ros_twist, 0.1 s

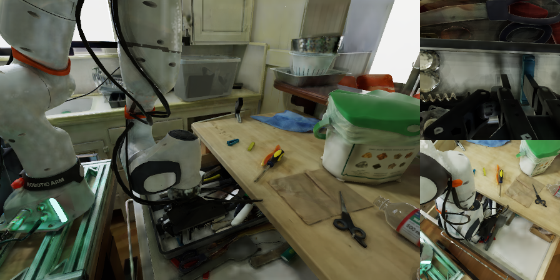R 321 -113 -168, -3 -1 -100, -98 -19 3, 24. Camera 272 -544 379, 25 86 -45, 96 -27 2

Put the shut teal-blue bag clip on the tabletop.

twist: {linear: {x: 0.000, y: 0.000, z: -0.024}, angular: {x: 0.02, y: -0.03, z: 0.01}}
gripper: {position: 0.056}
